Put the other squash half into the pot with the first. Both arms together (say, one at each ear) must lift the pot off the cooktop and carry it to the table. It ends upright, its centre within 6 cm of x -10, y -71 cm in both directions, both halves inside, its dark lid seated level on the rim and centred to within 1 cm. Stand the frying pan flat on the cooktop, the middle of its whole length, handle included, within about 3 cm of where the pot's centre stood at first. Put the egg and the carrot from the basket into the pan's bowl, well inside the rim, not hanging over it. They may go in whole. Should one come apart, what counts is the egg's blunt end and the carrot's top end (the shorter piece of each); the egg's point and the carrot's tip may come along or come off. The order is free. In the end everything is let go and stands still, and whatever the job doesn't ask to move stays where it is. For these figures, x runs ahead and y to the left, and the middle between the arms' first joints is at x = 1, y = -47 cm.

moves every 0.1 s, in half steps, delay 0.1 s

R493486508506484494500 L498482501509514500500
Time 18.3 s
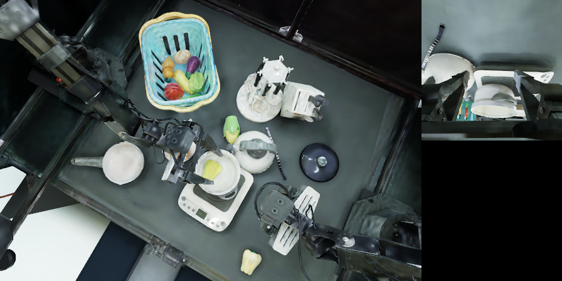C578 R531655242460585534444507417064 L501645262586533462535517592064

R488476516513466491500 L497464499519526501500
R476456527522444486500 L488450504537542501500
R467440536527432483500 L477448499550556500500
R464440539530422480491 L470462498564562500481
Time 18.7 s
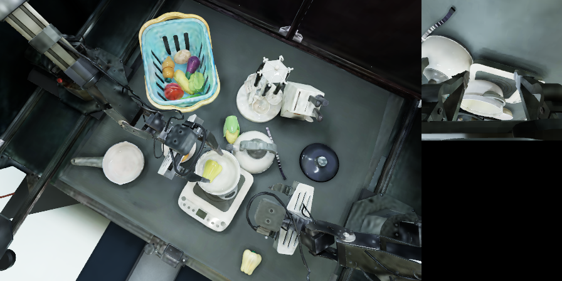C578 R530653244460586531473521406064 L499641262577542453551503586064

R464446539530416480491 L465478503572562500481
R465456541528414480486 L461496503577560500490
R465464541526414481490 L462508505580558501500
R464474539526414484495 L469510505581554500500
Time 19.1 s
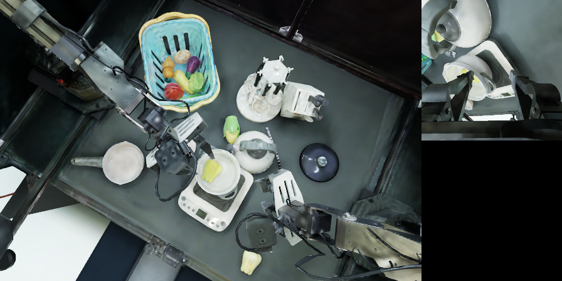C578 R524645250458588523542541419047 L492641264555570454581469550046

R464480539526412486500 L470508500582554497500
R468490538523418488500 L478508496580550496500
R470496537520424491500 L485504492577546495500
R475498529513442495500 L490500490561536495500
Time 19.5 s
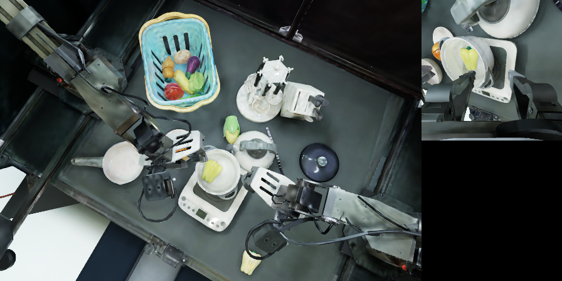C578 R519645255457590512583544465047 L487644265545587479589455503046

R480498526511456499500 L493496488546526496500
R486494516504478500500 L499492489523514497500
R492494511 L502490490508506498500
R495492507 L502490490
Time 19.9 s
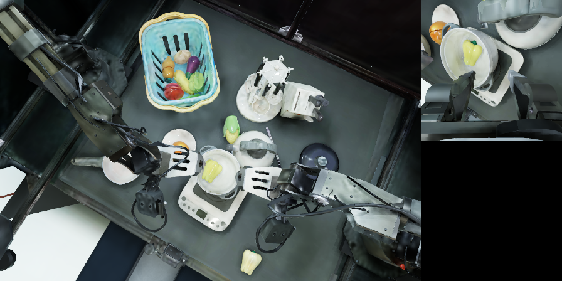C578 R517647257458590507589543485047 L486645265544589493588455484046

R495490507 L502490490
R495490507 L500490491
R495490507 L500490491
R495488507500504504500 L500490491
R495488507 L500490491
R497488506 L500490491
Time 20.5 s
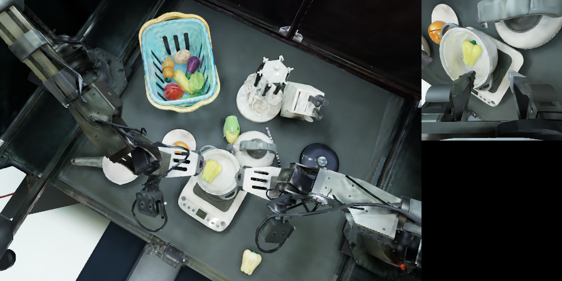C578 R517647257458590507589543485047 L487645265544589493588455484046

R497488506 L500492491
R497490506 L500494491
R497488506 L499496494
R497488506 L500496496
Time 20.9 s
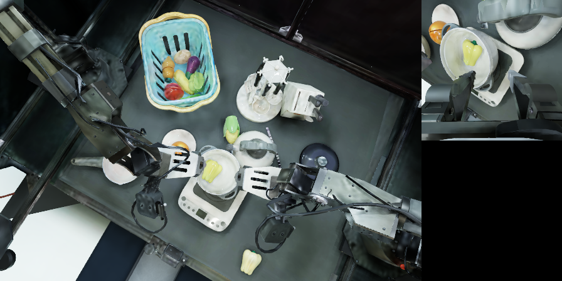C578 R517647257458590507589543485047 L487644264545589492587454484046

R497488506 L498498496
R497488506 L498498496
R497490506 L498498496
R497490506 L498498496
R497490506 L498498496
R498490505 L498498496
R497488506 L498498496
R498490505 L498498496
R497488506 L498498496
R497490506
R497490506
R497490506
R490512512498504505500 L504524500
R485534515498506505500 L507548501
R485544515498508505500 L506562503
R488538516500508504500 L506560508
R488532511499506503500 L507554510
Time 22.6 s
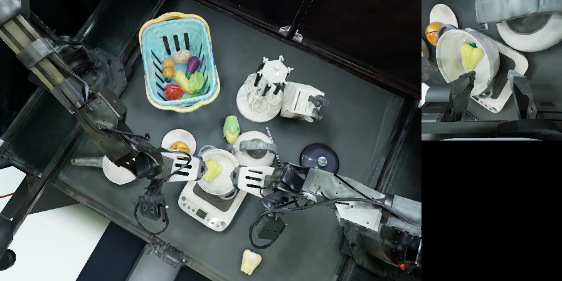C578 R514653258456589508588545484047 L488651262546588490587453483046

R489528506 L508550511
R492516502499502503460 L507538512504496503460
R496506502499502503460 L503524514504496503460
R498498501499502503468 L501516515504496503468
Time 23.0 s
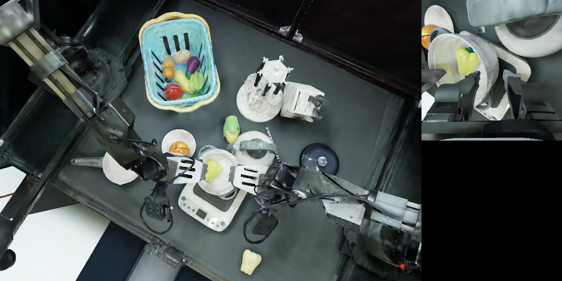C578 R513657259456589508588545483013 L489656262545589490587454483012

R500496500498502501488 L500512513501496502488
R499494503499502503490 L503510514503498501490
R499494503499502503490 L501510515503498501490
R499494503499502503490 L501510515503498501490
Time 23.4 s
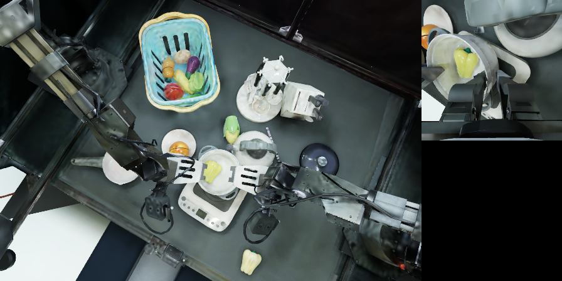C578 R513658259456589508588545483012 L489656262545589490587454483011

R498472501 L503490514
R499450498 L503468514
R510436488499504503490 L515452503501502502490
R523434479499508503490 L528448492501504502490
R545452453499512503490 L553466472500508500490
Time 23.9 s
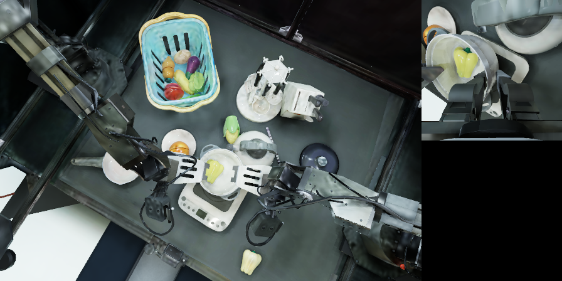C578 R515651258457590509588544481011 L491649261545589490587454481011

R566472433502514504490 L574484456500512500490
R579488422502516504490 L587500447501514502490
R582494420502516504490 L590502443501516502490
R582498420501514502490 L591506445501516502490
